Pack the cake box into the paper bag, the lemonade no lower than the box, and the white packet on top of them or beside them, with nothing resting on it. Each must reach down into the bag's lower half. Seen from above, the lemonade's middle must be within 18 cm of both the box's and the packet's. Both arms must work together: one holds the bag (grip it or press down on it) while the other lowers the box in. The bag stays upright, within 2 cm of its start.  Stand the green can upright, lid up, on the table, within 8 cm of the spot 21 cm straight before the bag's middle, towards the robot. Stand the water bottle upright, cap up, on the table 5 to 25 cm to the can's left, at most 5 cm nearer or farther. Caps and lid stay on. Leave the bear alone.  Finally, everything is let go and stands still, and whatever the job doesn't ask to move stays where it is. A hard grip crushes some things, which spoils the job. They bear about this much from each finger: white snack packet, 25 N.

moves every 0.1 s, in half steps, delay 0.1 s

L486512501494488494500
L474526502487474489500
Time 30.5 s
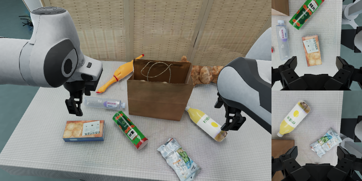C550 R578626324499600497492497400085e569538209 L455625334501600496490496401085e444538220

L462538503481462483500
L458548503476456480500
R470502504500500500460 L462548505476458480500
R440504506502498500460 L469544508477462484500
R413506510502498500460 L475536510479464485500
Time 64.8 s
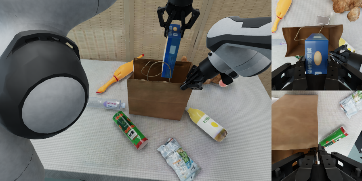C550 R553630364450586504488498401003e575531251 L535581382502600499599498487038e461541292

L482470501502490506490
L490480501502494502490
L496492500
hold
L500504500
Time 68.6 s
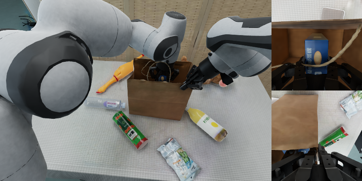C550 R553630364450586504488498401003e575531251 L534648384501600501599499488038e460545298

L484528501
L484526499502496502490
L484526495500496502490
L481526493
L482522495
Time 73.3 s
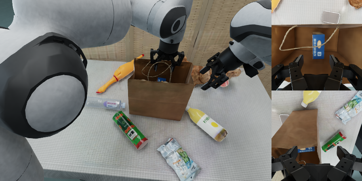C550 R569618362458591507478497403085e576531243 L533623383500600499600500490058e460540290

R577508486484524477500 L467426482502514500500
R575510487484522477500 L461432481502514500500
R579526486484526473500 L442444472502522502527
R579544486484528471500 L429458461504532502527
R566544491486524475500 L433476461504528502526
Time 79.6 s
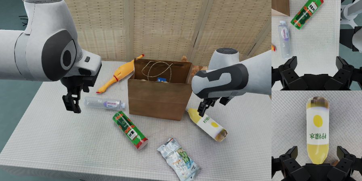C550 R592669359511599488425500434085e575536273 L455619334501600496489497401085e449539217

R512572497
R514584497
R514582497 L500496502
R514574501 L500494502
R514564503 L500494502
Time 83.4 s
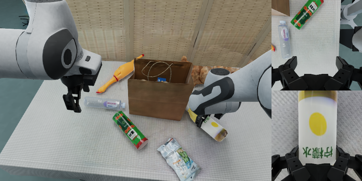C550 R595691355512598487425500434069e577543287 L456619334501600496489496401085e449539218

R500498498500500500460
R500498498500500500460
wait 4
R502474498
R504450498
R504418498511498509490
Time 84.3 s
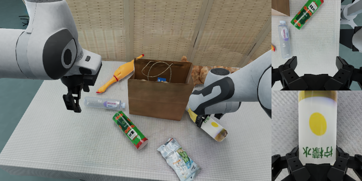C550 R595691355512598486425500434068e577542285 L456619334501600496489496401085e449539218

R502388504524494520490
R502376502534490528490
R504378498540488531490
R504392494544488531490
R502408494544488529490
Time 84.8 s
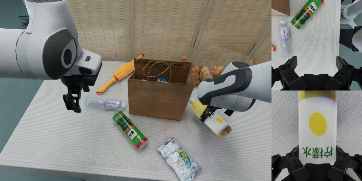C550 R594676356495600499426496433068e577536273 L456619334501600496489496401085e449539218

R502424496542488529490
R502436500542490527490
R504448504542490527490
R506456504540490527490
R506464502538490529490
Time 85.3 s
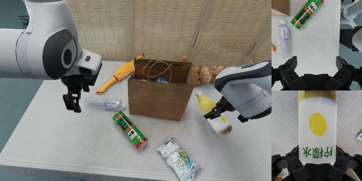C550 R594665356471592525430497428068e577532260 L456619334501600496489496401085e449539218

R502470504538490531490
R502472506539490533490
R503474508539490533490
R505478508537490533490
R509484509537490533490
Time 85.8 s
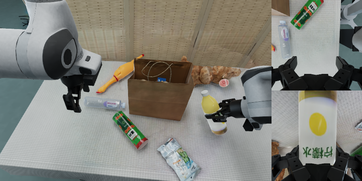C550 R592662355448575542435497424068e580533260 L456619334501600496489496401085e449539218

R511490511535492534490
R513494517535492534490
R516500521535492536490
R516504523535492536490
R518508523535492536490
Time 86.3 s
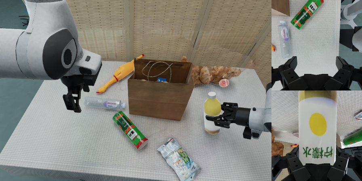C550 R591661353432553551439497421068e585535265 L456619334501600496489496401085e449539218

R518510523535492536490
R518510521533494538490
R518510521533494538490
R517512519524496526490
R517514517517496515490
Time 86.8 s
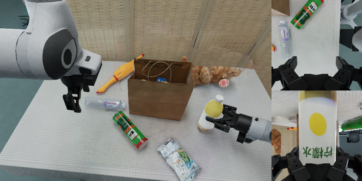C550 R591662354420524555443498418068e595543280 L456619334501600496489496401085e449539218

R513510517510498505490
R507500518508498501490
R505494518508500501490
R505494516508500501490
R507498512508500501490
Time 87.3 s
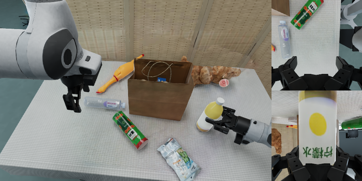C550 R592666355418520554444497417068e599548286 L456619334501600496489496401085e449539218

R509502509508500501490
R509502509508500501490
R509502511506500502490
R509502511506500500490
R509504511506500500490
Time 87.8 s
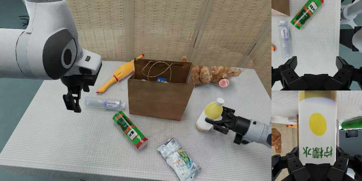C550 R592666355418519554444498417068e599548286 L456619334501600496489496401085e449539218

R509504511506500500490
R509504511506500500490
R509504511506500500490
R509504511506500500490
R509504509
R507504508
R504504504
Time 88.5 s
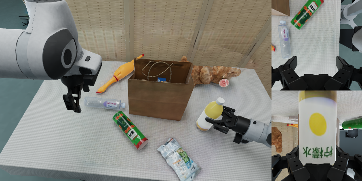C550 R592666356418517555444499417068e600549287 L455619334501600496489496401085e449539218

hold
hold
hold
R500504500500502498517
R500502500500502498517
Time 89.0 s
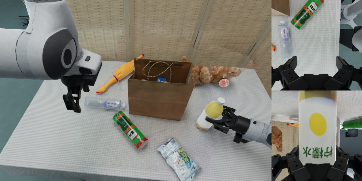C550 R593666356418517555444500417068e600550288 L455619334501600496489496401085e449539218

R500504498500500498517
R500504496498500498513
R498504494
R498504494
R498504494
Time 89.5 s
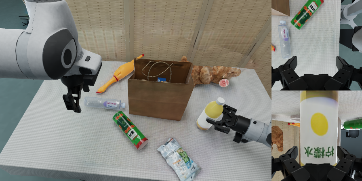C550 R593667357419517556444501417085e600550288 L455619334501600496489496401085e449539218

R496502494
R496500494
R496500494
R496500494
R515482481495496492500
R536466469493494484500
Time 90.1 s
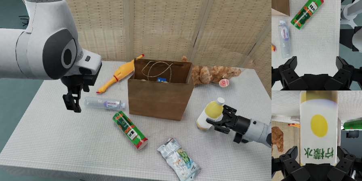C550 R593667356419518555444501417085e600549287 L455619334501600496489496401085e449539218

R546452465488490471500
R550440468485490461500
R540432475485488455500
R524428478485488453500
R511430479483486453500
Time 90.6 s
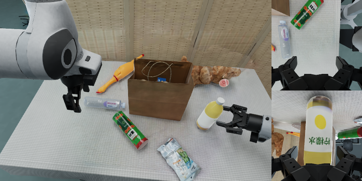C550 R602663351421539547451505413085e596542278 L455619334501600496489496401085e449539218

R505432480483486455500
R501434482483488455500
R501436482483488455500
R499438484485488453500
R495438486485488453500
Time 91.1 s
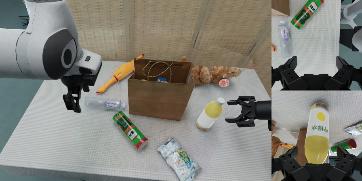C550 R606651349435569532463509407085e585533259 L455619334501600496489496401085e449539218

R493438488485488453500
R491438489485488455500
R489440491485488455500
R489444493485488455500
R482450499485488453500
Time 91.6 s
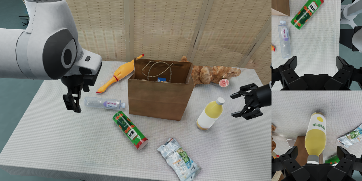C550 R605640349457589518476508403085e577531246 L455619334501600496489496401085e449539218

R476452506485488453500
R471462514485490455500
R471472518487492461500
R477480518490494467500
R489488511492496478500
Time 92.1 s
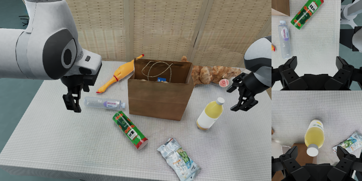C550 R600634351481598508485505401085e573531241 L455619334501600496489496401085e449539218

R495490508493498482500
R499490508493498482500
R497490508493500482500
R491490511493498482500
R489490511491498483500
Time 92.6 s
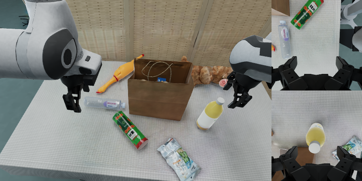C550 R598633352492600504489503401085e571531241 L455619334501600496489496401085e449539218

R491492511491498485500
R496494506493500488500
R500496504494502494500
R506498500494504496500
R506498500494504498500
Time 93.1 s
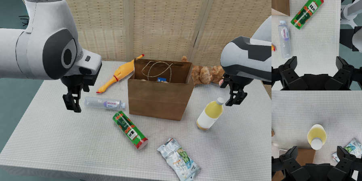C550 R596632354499600503492503400085e570531241 L455619334501600496489496401085e449539218

R506500500494504498500
R506500500494504498500
R506500502494504498500
R504500502
hold
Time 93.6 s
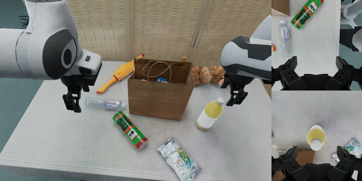C550 R596632354500600501490501400085e570531242 L455619334501600496489496401085e449539218

hold
hold
hold
hold
hold
